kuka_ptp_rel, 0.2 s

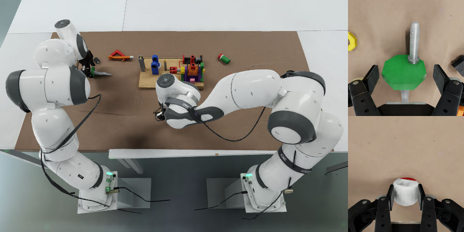R joints 34 10 23 -127 -8 136 41, 281 42 32, 0 0 -100, 40 -91 0, 40. L joints -39 18 42 -119 -18 132 -72, 576 495 36, 0 -2 -100, 100 1 0, 82. Camera -179 1 1049, 42 2 -91, 0 -100 -2

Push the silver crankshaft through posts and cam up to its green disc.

R: GRIP(0.3)
L: PTP_REL {A1 0.13, A2 -0.27, A3 0.01, A4 -0.09, A5 -0.23, A6 -0.34, A7 0.28}
L: GRIP(39.6)
